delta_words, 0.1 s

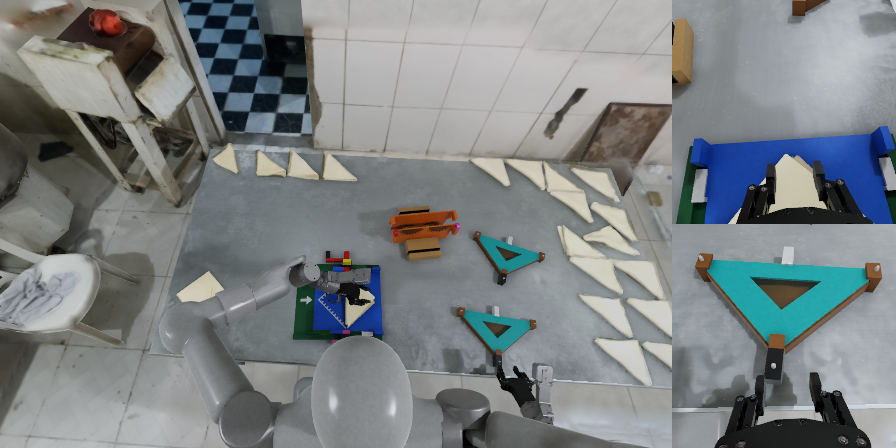R 532 1171 133, 1 64 76, 100 1 -3, 41. L 99 1155 370, 76 65 -2, -2 -1 -100, 36. Camera 1227, 0 87 49, 100 0 0

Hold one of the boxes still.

R left 18 down 10 away 4 tipnear 1 cw 7 open 1 L right 0 tipaway 0 open 1
